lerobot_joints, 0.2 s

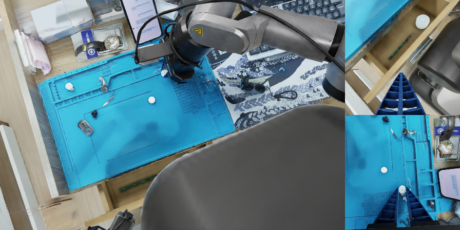R joints -49 -40 53 -81 110 -64 47, 394 -77 43, 3 37 -93, 100 -10 -1, 16. L joints 37 55 -39 -125 -179 -20 -91, 91 171 -8, 41 -40 -82, -76 -65 -6, 0. Camera 140 16 884, 17 -7 -98, -40 -92 0
{"right_j1.pos": -49.3, "right_j2.pos": -40.2, "right_j3.pos": 52.9, "right_j4.pos": -80.8, "right_j5.pos": 109.8, "right_j6.pos": -63.8, "right_j7.pos": 47.0, "right_grip.pos": 16, "left_j1.pos": 37.1, "left_j2.pos": 54.7, "left_j3.pos": -38.8, "left_j4.pos": -124.6, "left_j5.pos": -178.8, "left_j6.pos": -20.5, "left_j7.pos": -90.9, "left_grip.pos": 0}

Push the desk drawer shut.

{"right_j1.pos": -49.6, "right_j2.pos": -40.6, "right_j3.pos": 52.7, "right_j4.pos": -81.3, "right_j5.pos": 109.5, "right_j6.pos": -64.1, "right_j7.pos": 47.2, "right_grip.pos": 0, "left_j1.pos": 41.1, "left_j2.pos": 45.8, "left_j3.pos": -34.8, "left_j4.pos": -112.9, "left_j5.pos": -179.4, "left_j6.pos": -7.1, "left_j7.pos": -93.4, "left_grip.pos": 0}
